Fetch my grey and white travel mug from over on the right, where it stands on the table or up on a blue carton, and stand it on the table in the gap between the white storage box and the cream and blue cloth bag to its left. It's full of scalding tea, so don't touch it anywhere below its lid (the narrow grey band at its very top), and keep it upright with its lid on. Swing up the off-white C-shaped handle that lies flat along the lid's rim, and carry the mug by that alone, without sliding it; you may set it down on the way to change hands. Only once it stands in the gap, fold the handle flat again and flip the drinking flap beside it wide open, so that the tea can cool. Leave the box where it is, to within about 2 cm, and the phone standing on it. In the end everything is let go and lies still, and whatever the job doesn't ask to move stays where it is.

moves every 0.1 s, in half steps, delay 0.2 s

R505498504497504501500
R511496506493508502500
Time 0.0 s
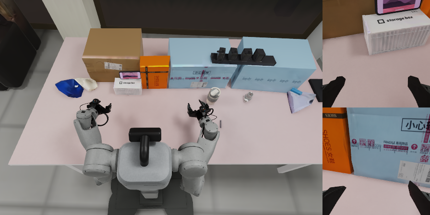C561 R563777419474526593596499528082e549770285 L410779415519559578597500476082e428771298

R523486514489516503500
R534480519484524505500
R538472525481528507500
R540470527479528506500
R539470529479528506500
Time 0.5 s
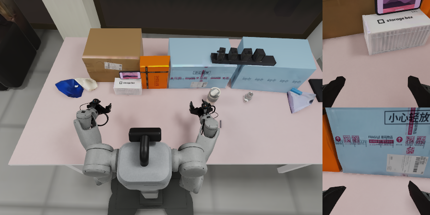C561 R571775422490541591599507508082e547771294 L410779415519559578597500476082e428771298

R541472530479530506500
R541474530479530506500
R537476529481530507500
R542488528475536513500e311424705
R545492531467542517500e337394709
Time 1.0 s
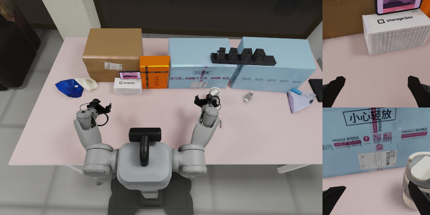C561 R581770427509552585599506486082e539769313 L410779415519559578597500476082e428771298

R540494534464544522500e364368703
R534494538463544524500e390348688
R528492543466542523500e418334665
R523486547471536518500e449334635
R502482539490516512500
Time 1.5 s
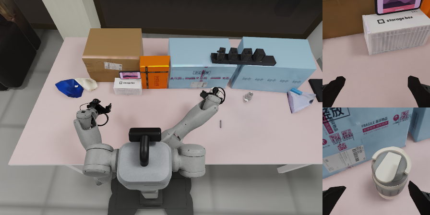C561 R596770430530573561587505452082e517752344 L410779415519559578597500476082e428771298

R512496523491514508500
R523506514486518506500e503422543
R518496523487516507500
R507496517494508505500
R507500513494508505500
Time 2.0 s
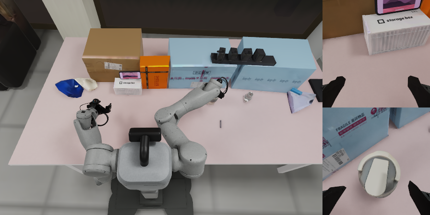C561 R601768437534582547578503437082e513728361 L410779415519559578597500476082e428771298

R513504506492510504500e511456518
R508498513494508505500
R510500509494508505500
R509500511494510505500
R509500511494510505500
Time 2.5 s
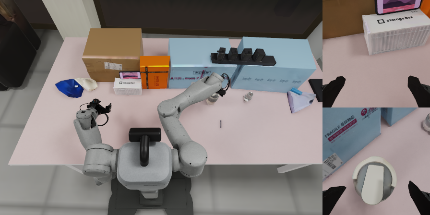C561 R604769439536585539573501431082e516717366 L410779415519559578597500476082e428771298

R503500509497506503500
R500500506
hold
hold
hold
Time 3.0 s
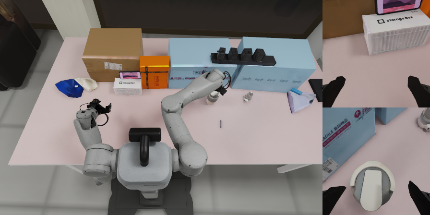C561 R605768440537586535569500428082e518711368 L410779415519559578597500476082e428771298

hold
R505510504501512498500
R510516509502524494500
R504520514504526495500
R502516513505522497500e504510499
R506514508501518496500e506516500
R509512505500516494500
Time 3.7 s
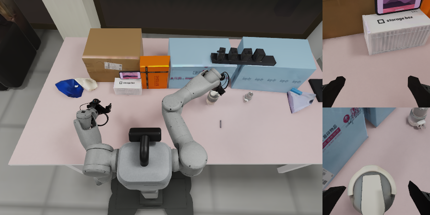C561 R607772442545584529553500415082e519710369 L410779415519559578597500476082e428771298

R506510508502516494500
R503512509503518497500
R504510508503512497500
R501508503
R500504500
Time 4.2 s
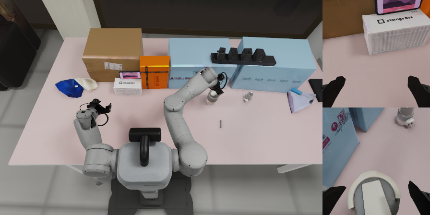C561 R608774444552582524542500409082e521712369 L410779415519559578597500476082e428771298

hold
hold
hold
Re506530495
Re512558489
R508498496e517570485
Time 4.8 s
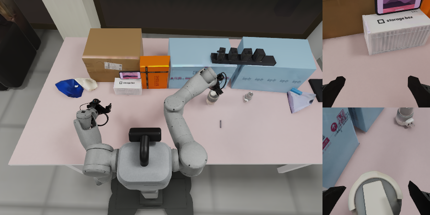C561 R608775444551582525541502409082e522716368 L410779415519559578597500476082e428771298

R505498497e526572483
R504502493495498496500e534576479
R502508486489498494500e541578475
R502506486487496494500e551580472
R497506489489494494500e563584467
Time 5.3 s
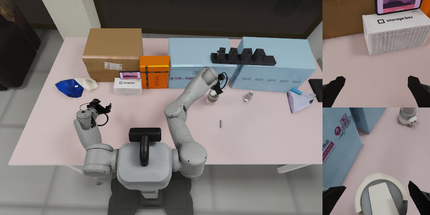C561 R609774445551582526539505408082e526726366 L410779415519559578597500476082e428771298

R494508494492496498500e584592461
R492508493492496498500e607602452
R489510494492494498500e631610445
R487512494492494498500e655614436
R485514493490494499500e680616429
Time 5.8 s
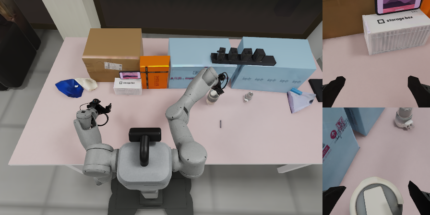C561 R611773444552581525539504408082e528729365 L410779415519559578597500476082e428771298

R483516495490492499500e705614422
R479518493490492499500e731610414
R477520493490492499500e751602410
R475522494487490500500e720604416
R471524493487490500500e747598410
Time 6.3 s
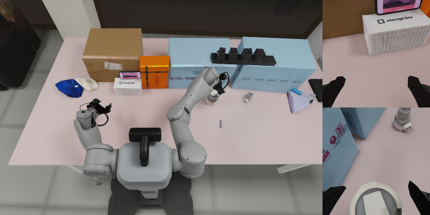C561 R612771445553581526537505407082e530730365 L410779415519559578597500476082e428771298

R469526492485488500500e714600419
R467530492485488500500e740594412
R465532491485488501500e708596421
R463534490483486501500e733588414
R459536489483486501500e701592421
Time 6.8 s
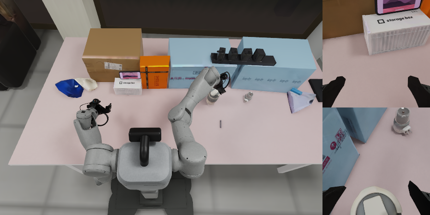C561 R614770445554580527536507407082e532732364 L410779415519559578597500476082e428771298

R457540489483486501500e726584414
R456542488480486502500e692586423
R454544487480484502500e718580416
R452546487480484502500e685582425
R450550486479484502500e711576418
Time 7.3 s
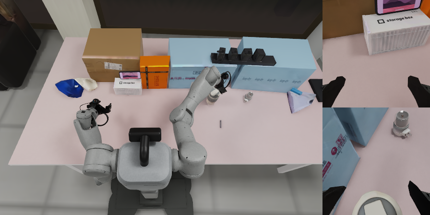C561 R615768445555579527535508407082e534733364 L410779415519559578597500476082e428771298

R448552486478482503500e679578427
R446554485476482503500e704572420
R444556484476482503500e672574429
R442560484475482505500e697568422
R440562483473482504500e663570430
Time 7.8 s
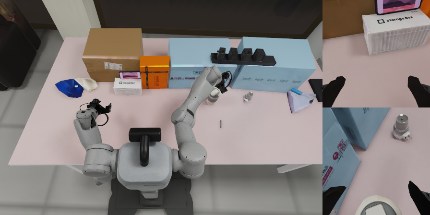C561 R616767446556578528534510406082e537735363 L410779415519559578597500476082e428771298

R439564481473480504500e688564423
R437568480472480504500e656566432
R435570479471480505500e681560425
R433574479471480505500e647564433
R432576476469480505500e672556427
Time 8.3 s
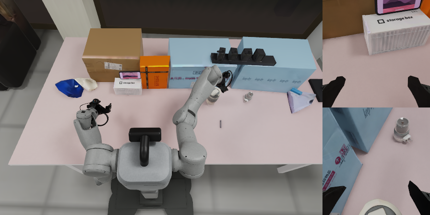C561 R617765447556577530533511406082e539736363 L410779415519559578597500476082e428771298

R430578476469480505500e640560435
R431582474467480506500e663554430
R429584473467478506500e631556437
R427588471467478506500e656550432
R427590471465478506500e622554440
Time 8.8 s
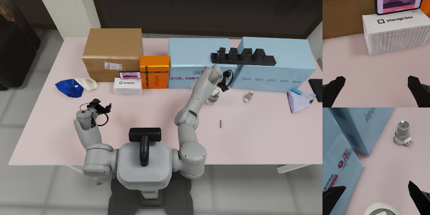C561 R618763447557576531533513407082e542737362 L410779415519559578597500476082e428771298

R426592468464478507500e647548433
R426594468464478507500e613552441
R425596466464478507500e638546437
R425598466462478507500e606548443
R425600466462478507500e631542439
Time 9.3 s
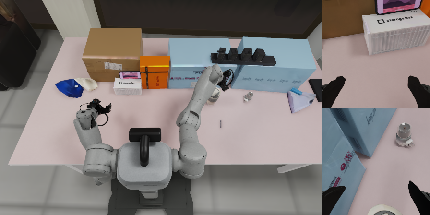C561 R618762448557576532533514407082e545738361 L410779415519559578597500476082e428771298

R432586470468482507500e591538451
R434586469468482507500e606528450
R437586467468482507500e563530461
R441582467468484507500e578520460
R446576470471486505500e536522474
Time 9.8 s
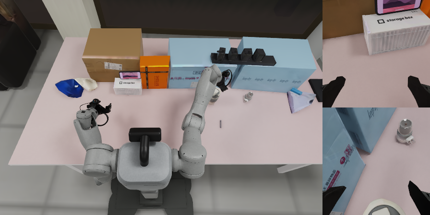C561 R615765447556577530536511407082e552740358 L410779415519559578597500476082e428771298

R452566472473486504500e551514472
R460556479479488502500e511516485
R471542480483490501500e526510483
R458546487486488506500e497514491
R470540482483490501500e522508484
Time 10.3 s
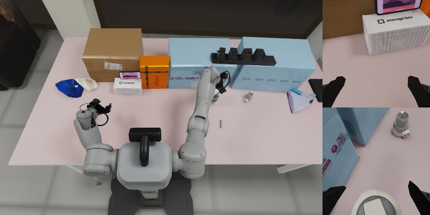C561 R612769446553580527537507407082e558742356 L410779415519559578597500476082e428771298

R457546489484488505500e496512492
R476530490487490500500e518504489
R471526499496494507500
R495510496
R489506501
